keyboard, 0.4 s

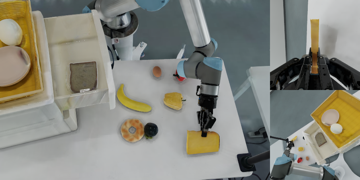R 312 926 273, -9 55 -83, -11 82 56, 11. Camera 999, 2 89 45, 100 -3 0

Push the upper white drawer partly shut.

> d3 f9 k1 e1 l2 x11
